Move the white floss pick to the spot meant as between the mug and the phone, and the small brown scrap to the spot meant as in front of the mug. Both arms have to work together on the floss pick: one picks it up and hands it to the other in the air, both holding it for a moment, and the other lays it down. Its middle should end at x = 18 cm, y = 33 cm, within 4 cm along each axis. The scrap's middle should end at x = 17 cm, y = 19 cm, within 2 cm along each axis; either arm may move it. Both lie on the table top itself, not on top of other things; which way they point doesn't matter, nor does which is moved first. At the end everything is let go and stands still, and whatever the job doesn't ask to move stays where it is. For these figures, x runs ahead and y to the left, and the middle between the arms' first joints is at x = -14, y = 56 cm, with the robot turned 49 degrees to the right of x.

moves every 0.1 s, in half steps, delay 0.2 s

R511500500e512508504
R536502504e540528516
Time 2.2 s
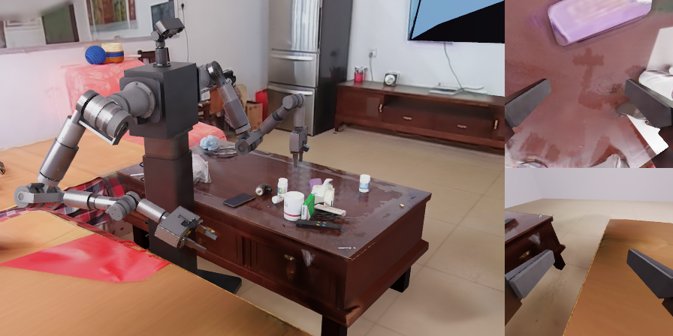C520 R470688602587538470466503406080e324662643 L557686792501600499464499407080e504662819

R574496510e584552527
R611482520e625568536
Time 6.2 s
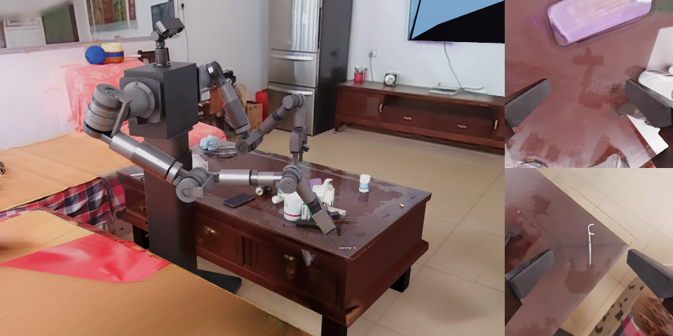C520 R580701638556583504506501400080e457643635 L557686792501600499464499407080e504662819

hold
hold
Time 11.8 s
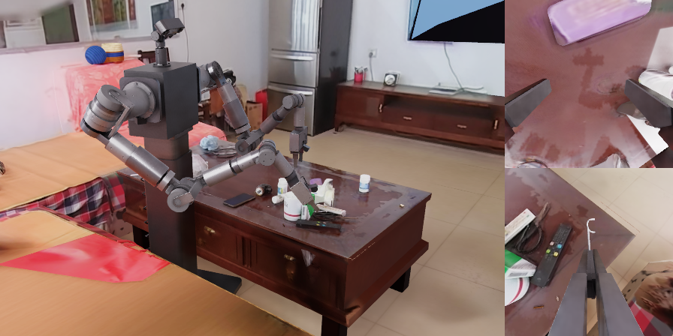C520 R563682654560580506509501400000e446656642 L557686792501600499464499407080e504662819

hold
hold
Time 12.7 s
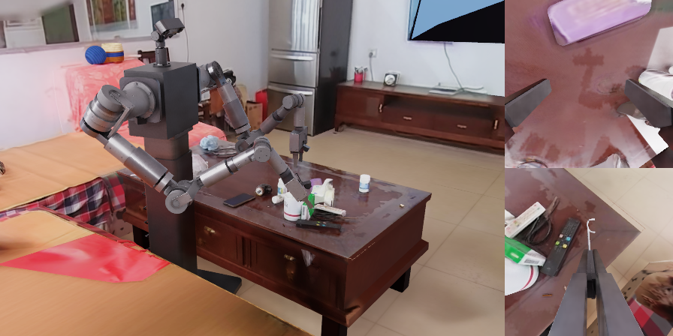C520 R556680661559580508514500401000e443659642 L557686792501600499464499407080e504662819

R355486622498470501500e440542515
R347486618500470500500e440538517
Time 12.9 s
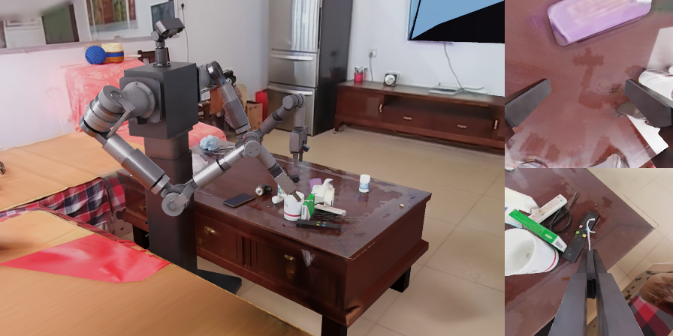C520 R541677676558580515525500403000e436664644 L557686792501600499464499407080e504662819

R349488607500472500500e442534516
R363492587501476502500e450526514
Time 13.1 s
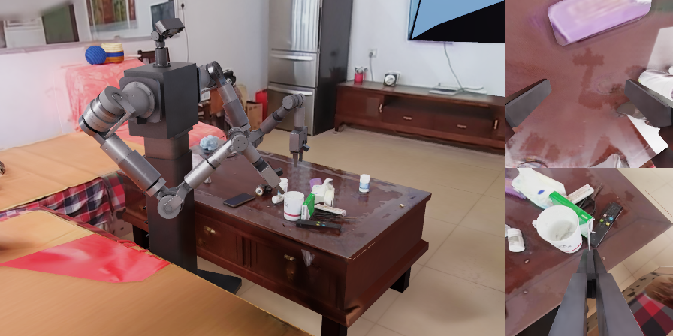C520 R529676685556580519533499406000e432667645 L557686792501600499464499407080e504662819

R389494565500480500500e461520510
R431496538500488500500e475512507
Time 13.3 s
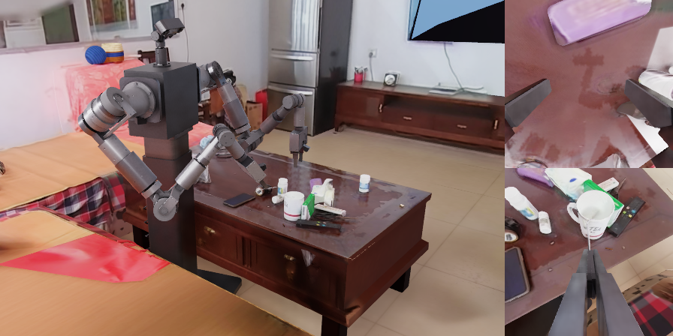C520 R514675696554581524542500409000e426670647 L557686792501600499464499407080e504662819

R473500514e491504503
R495500504
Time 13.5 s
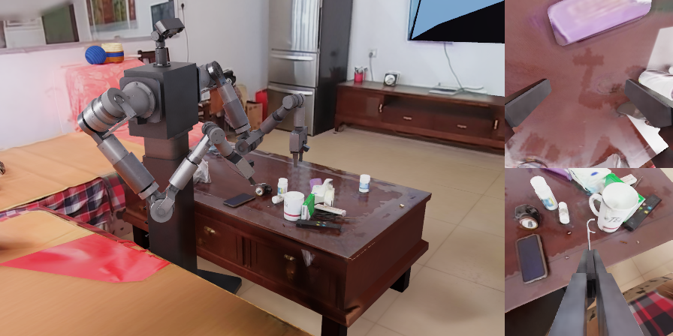C520 R504674701552581528547499412000e423672648 L557686792501600499464499407080e504662819

hold
hold
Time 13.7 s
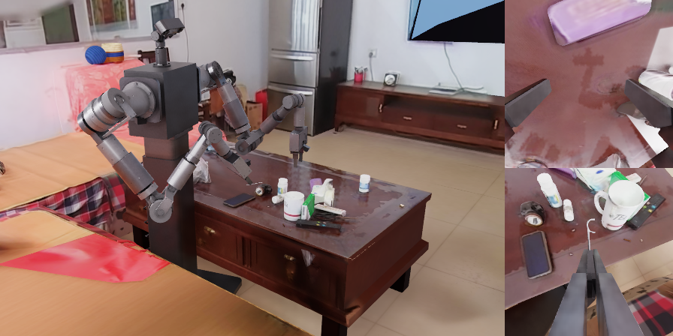C520 R502674702552581528548499412000e422672648 L557686792501600499464499407080e504662819

hold
L502500493500504500500e502498499
L502498476496516499500e505496496
L503496450492532501500e510492492
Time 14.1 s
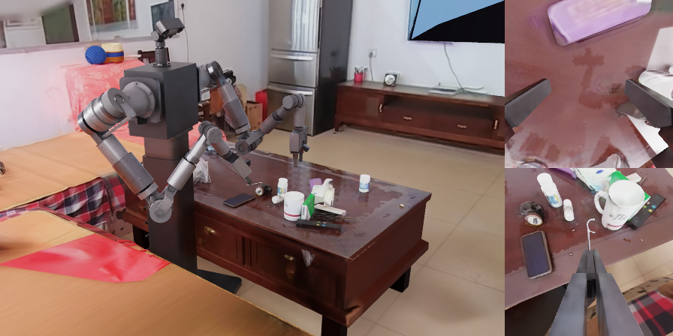C520 R502674702552581528548500412000e422672648 L557686792501600499464499407080e504662819

L503496425489544500500e517486488
L500492404487556498500e522484484
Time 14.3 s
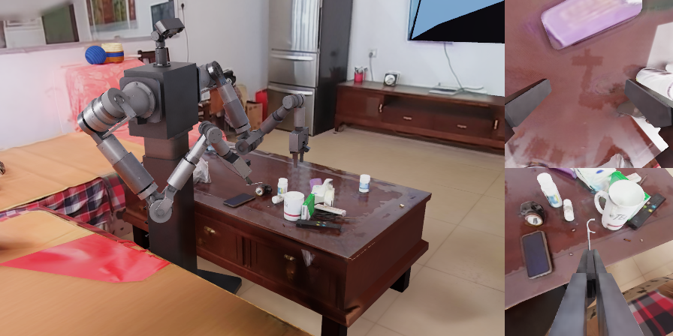C520 R502674702552581528548500412000e422672648 L557686788500600497456497410080e505662818

L492490388485568499500e525478480
L481486375480576499500e528474477
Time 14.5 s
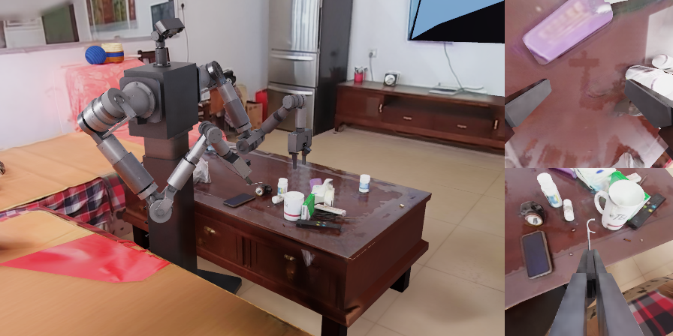C520 R502674702552581528548500412000e422672648 L557685780500600492440494420080e507660817

L468484369478582499500e529472475
L455482368478584499500e530468472
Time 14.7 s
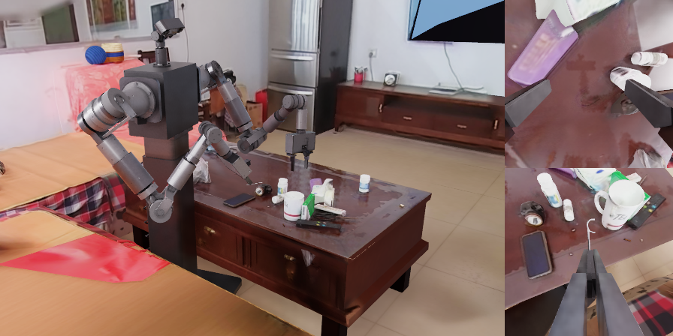C520 R502674702552581528548500412000e422672648 L556684767497599486421489440080e510658815

L443480370477586500500e532466471
L430478376477586500500e530464472
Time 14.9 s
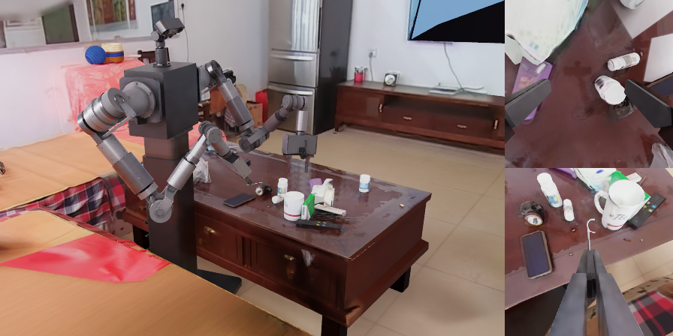C520 R502674702552581528548500412000e422672648 L552683753492597479406485468080e513655813

L421478386475582501500e530464472
L417478398475578501500e527464473
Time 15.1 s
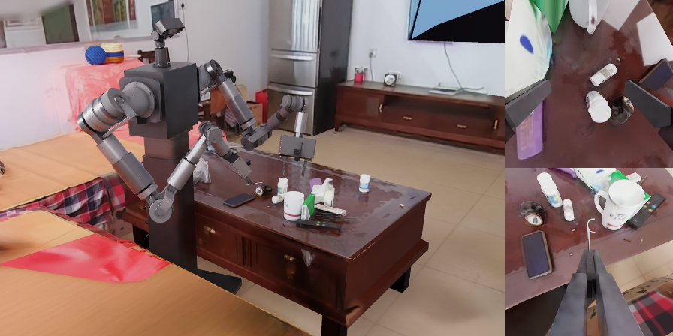C520 R502674702552581528548500412000e422672648 L545681739484595474401484502080e516652810

L413480412475572502500e525464474
L414480427476566504500e524464477
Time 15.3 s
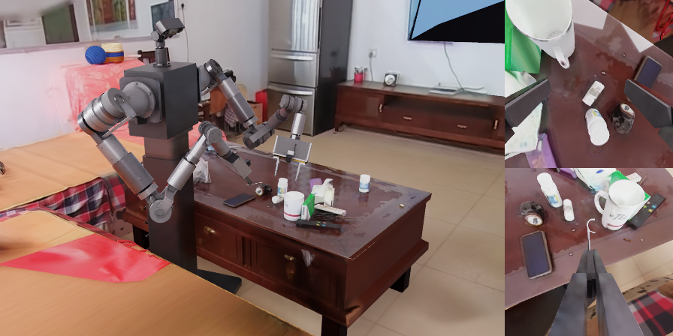C520 R502674702552581528548500412000e422672648 L536678727475592471407485533080e519648807

L419482440478558504500e520466478
L427484452480550503500e517470481
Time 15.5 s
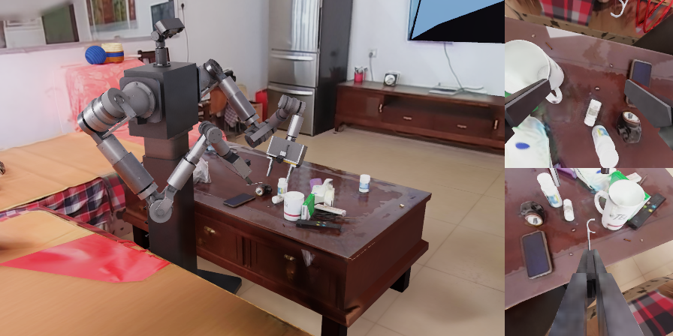C520 R502674702552581528548500412000e422672648 L526676718466589470419488558080e521644804

L438486463482540504500e515474482
L452490473486532503500e512478485
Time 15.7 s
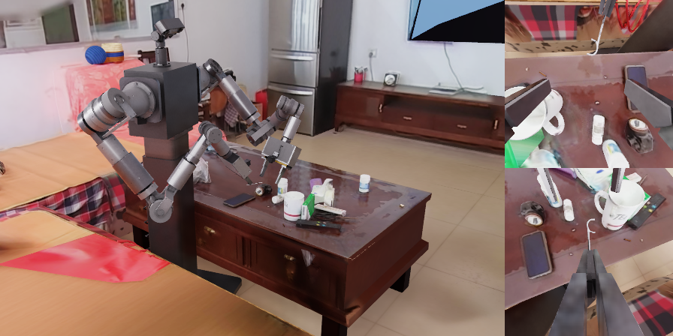C520 R502674702552581528548500412000e422672648 L516674711457585471437494577080e523640802

L465494481490522501500e509484488
L479496488494512502500e504490494
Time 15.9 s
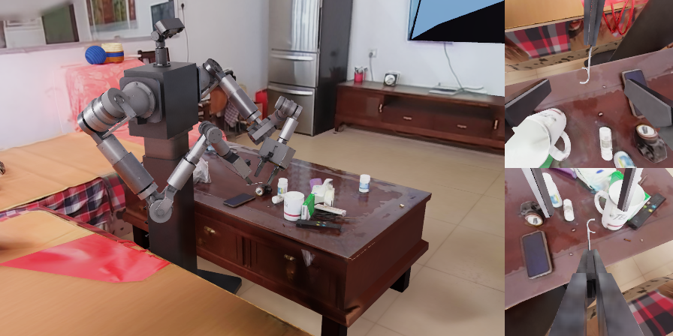C520 R502674702552581528548500412000e422672648 L510673708452583472447498585080e525638800

L492498496e501496497
hold
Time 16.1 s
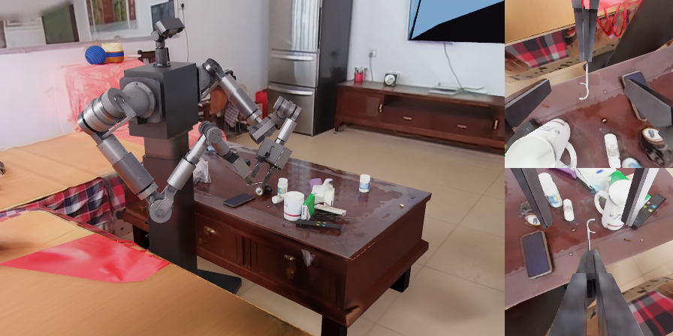C520 R502674702552581528548500412000e422672648 L508673707450582472450500587080e525637800

hold
hold
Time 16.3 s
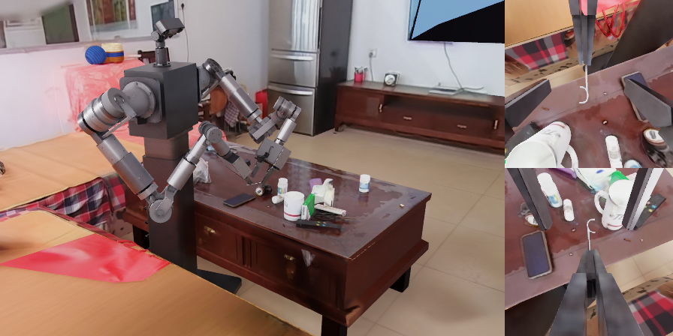C520 R502674702552581528548500412000e422672648 L508672707450582472451500587080e525637799

hold
L499502498500500500465
L497506497500500500465
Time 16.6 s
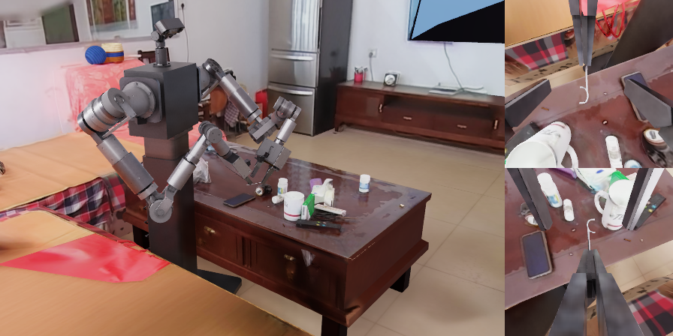C520 R502674702552581528548500412000e422672648 L508672706450582472451500587080e525637799

L495506498500500500482
L495506498500500500495
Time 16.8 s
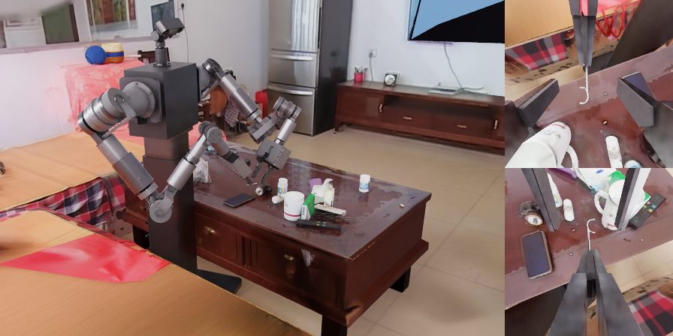C520 R502674702552581528548500412000e422672648 L508673706450582472451500587056e525637799

L497506497
L497506497e488512491
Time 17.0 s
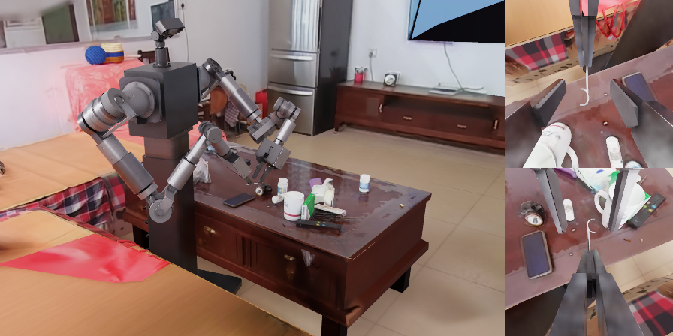C520 R502674702552581528548500412000e422672648 L507673706450582472451500587046e525637799

L497504497e488512491
L492502496500500500485
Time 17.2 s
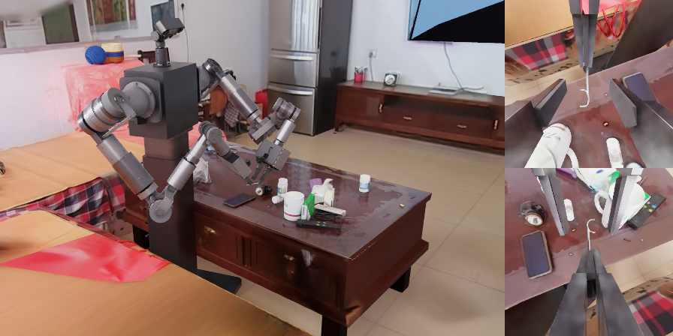C520 R502674702552581528548500412000e422672648 L507674706450582472451500587045e525638799

L495504498500500500485
L497504497500500500493
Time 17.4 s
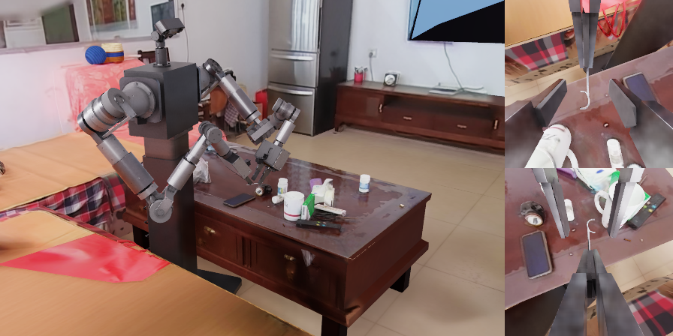C520 R502674702552581528548500412000e422672648 L507674705450582472451500587041e524639798

L497504499
L497504499
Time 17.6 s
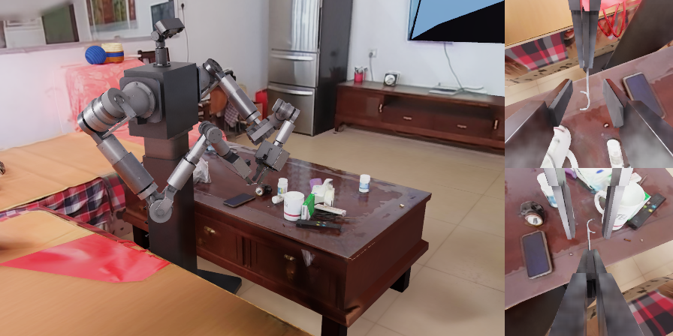C520 R502674702552581528548500412000e422672648 L506674705450582472451500587031e523639798

L497506497
L497506497
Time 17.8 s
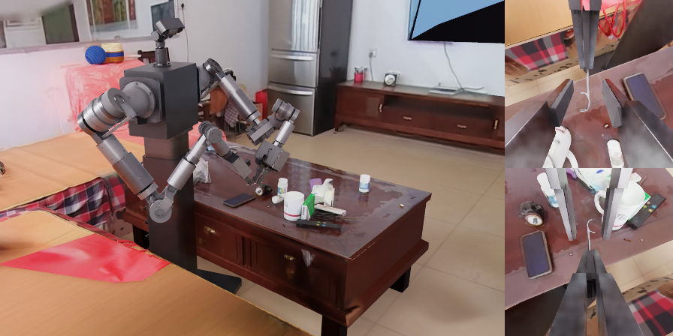C520 R502674702552581528548500412000e422672648 L506675705450582472451500587030e523639798

L495504498
L497504499
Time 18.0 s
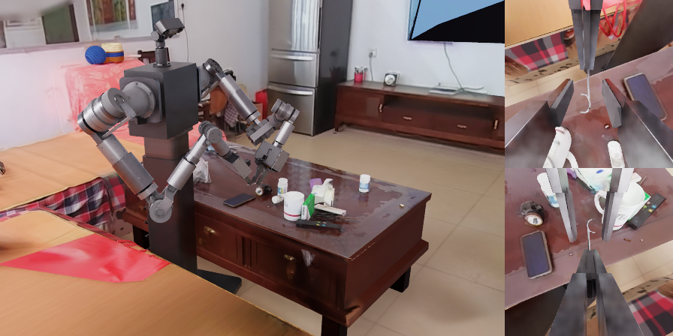C520 R502674702552581528548500412000e422672648 L506675705450582472451500587030e523639797

L497504499
L497502499500500500470
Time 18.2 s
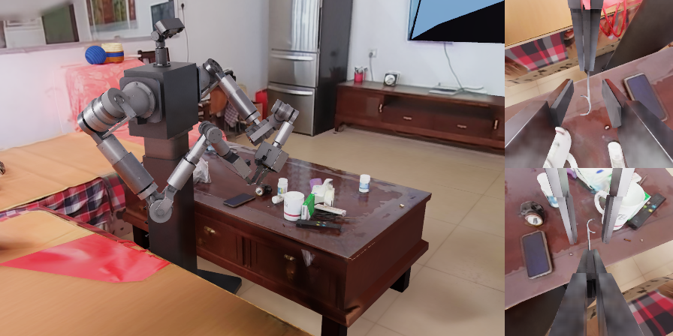C520 R502674702552581528548500412000e422672648 L506675705450582472452500587030e523640797

L497502499500500500470
L499502498500500500488
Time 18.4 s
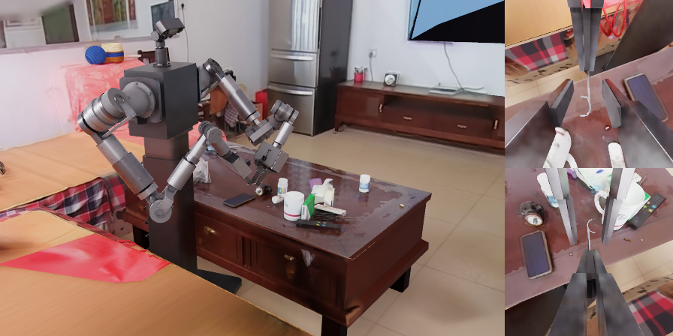C520 R502674702552581528548500412000e422672648 L505675704450582472452500587021e523640797

hold
hold
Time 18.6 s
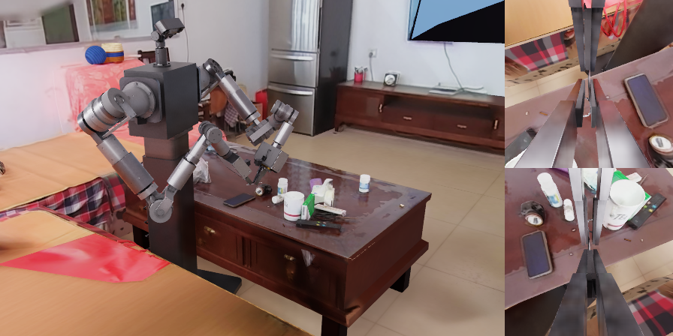C520 R501674702552581528548500412000e422672648 L505676704450582472452500587005e523640797

L500500500500500500495
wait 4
R500500500500500500518
R500500500500500500518
R500500500500500500508
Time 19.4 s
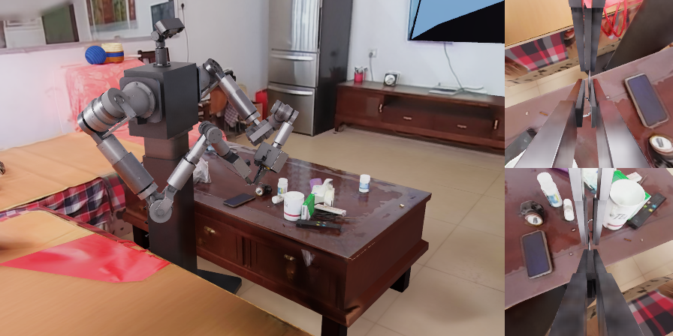C520 R501674702552581528548500412005e422672648 L505676704450582472452500587005e523640797

hold
hold
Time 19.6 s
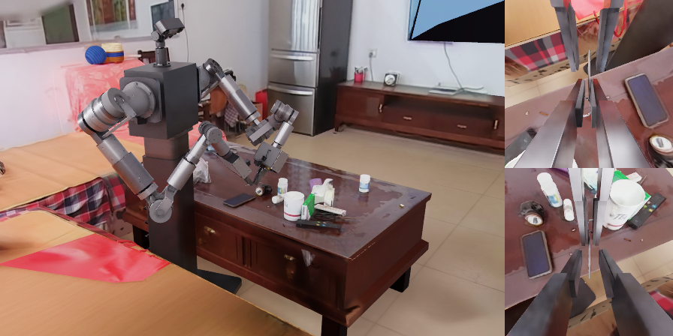C520 R501674702552581528548500412018e422672648 L505676704450582472452500587005e523640797

hold
R481474488500500500517
R460448478500500500517
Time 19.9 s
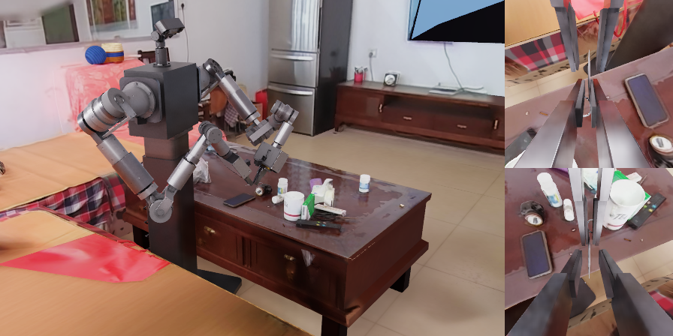C520 R501674702552581528548500412018e422672648 L505676704450582472452500587005e523640797

R457436475499500498505
R457434475e541478485
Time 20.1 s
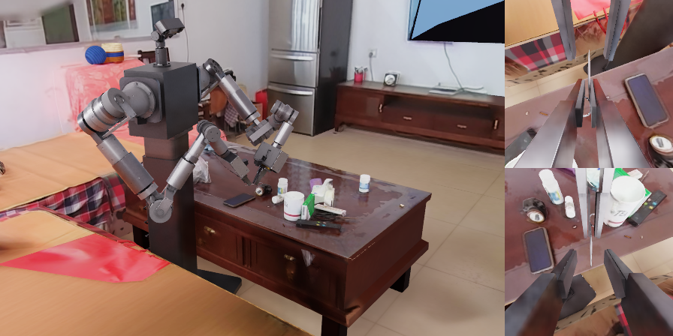C520 R498672701551582528549500413032e423672648 L505676704450582472452500587005e523640797

R478458487e531484485
R500484494
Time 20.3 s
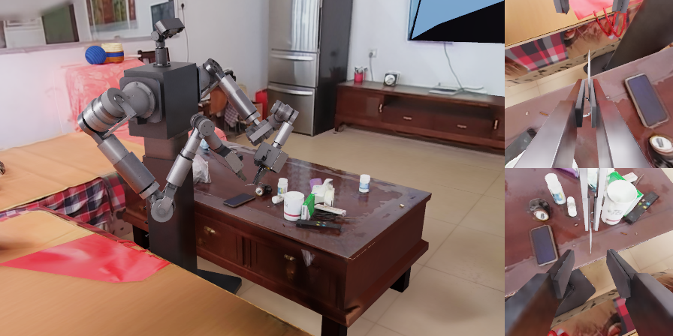C520 R492666699550582528549500413035e425671648 L505676704450582472452500587005e523640797

hold
hold
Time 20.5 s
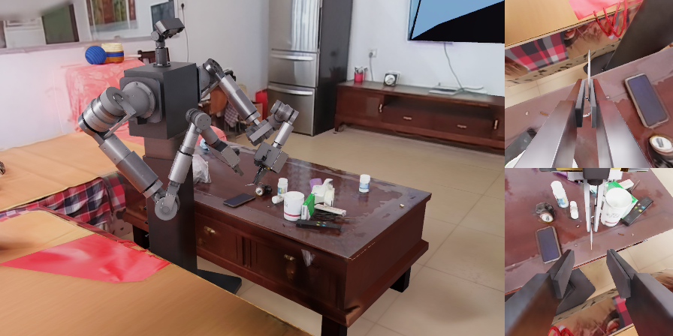C520 R491661698551581528549500413035e429669646 L505676704450582472452500587005e523640797

hold
L509542514501492502495e490524527
L524632549499478503495e465574587
L524704591501470502495e440604634
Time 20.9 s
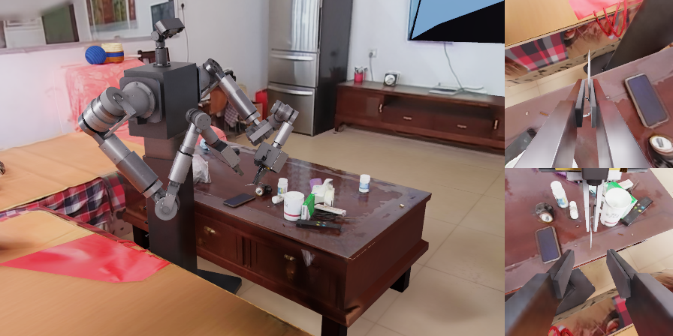C520 R491661698551581528549499413035e429669646 L506677704450582471451500587005e522641799

L507680597505476502495e441584619
L495588557505490502495e470538559
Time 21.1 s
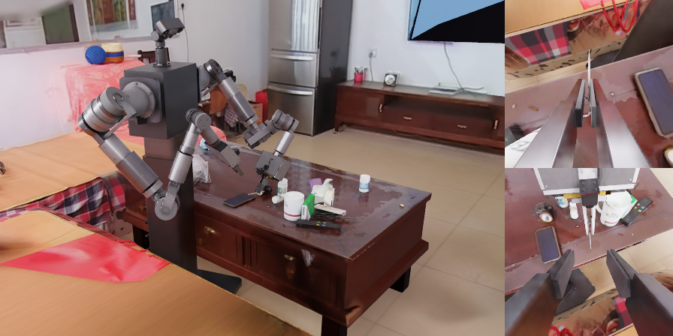C520 R491661698551581528549499413035e429669646 L509692709453581466443502582005e518648807

L495520517
hold
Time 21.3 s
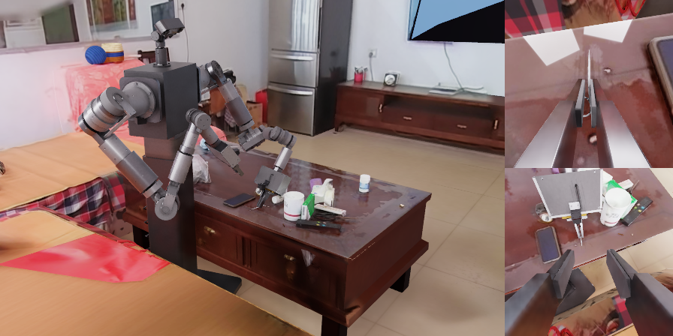C520 R491661698551581528549499413035e429669646 L510709718455582464437499578005e513656817

hold
hold
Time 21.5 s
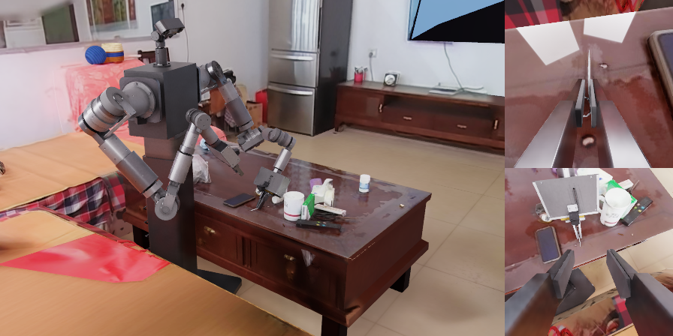C520 R491661698551581528549499413035e429669646 L509709719455582464437499577005e512657819

hold
L500502500
L500504500
L500506500
L500506500
L500504500
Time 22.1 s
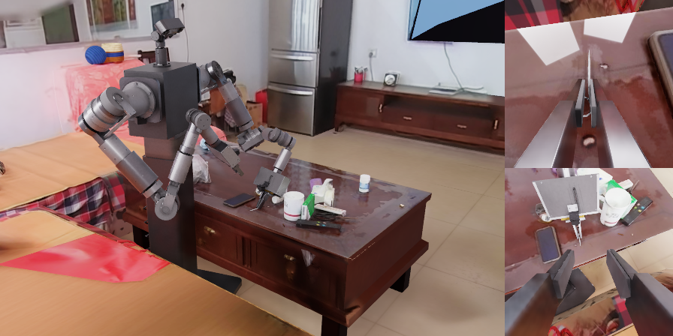C520 R491661698551581528549499413035e429669646 L509709719455582464437499577005e512657819

L500506500
L500506500e487510494
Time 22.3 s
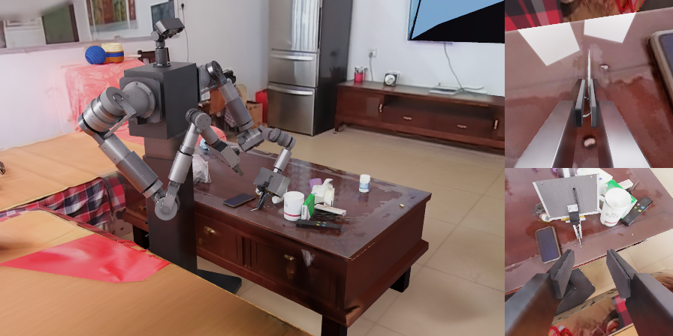C520 R491661698551581528549499413035e429669646 L509710718455582464437500578005e512657819

L500506500e487512494
L500500500
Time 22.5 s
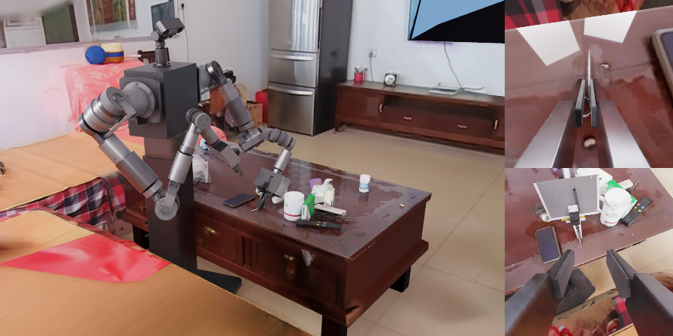C520 R491661698551581528549499413035e429669646 L509710719455582464437500578005e512657819

L500500500
L500500500
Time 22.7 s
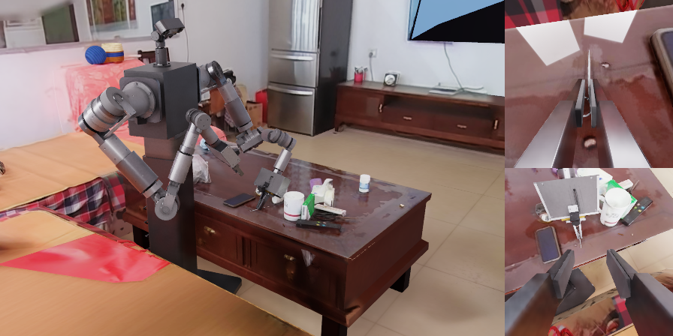C520 R491661698551581528549499413035e429669646 L509710719455582464437500577005e511658818

L498498501
hold
L500500500500500500529
L500500500500500500529
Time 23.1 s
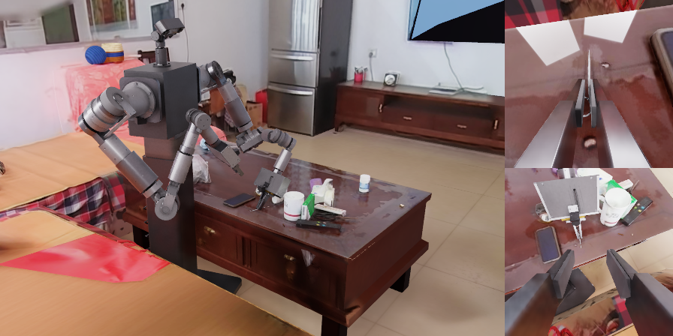C520 R491661698551581528549499413035e429669646 L509710719455582464437500578005e511658818

L500500500500500500516
hold
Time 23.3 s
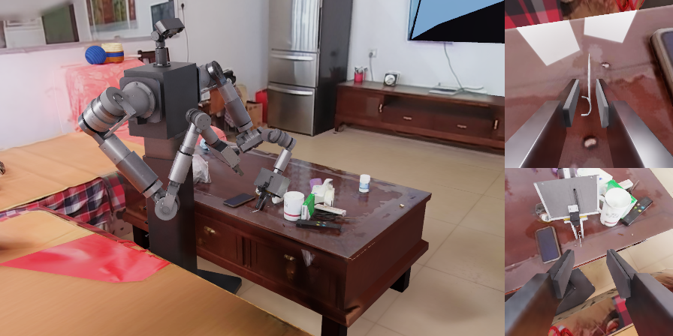C520 R491661698551581528549499413035e429669646 L509710719455582464437500578025e511658818

hold
hold
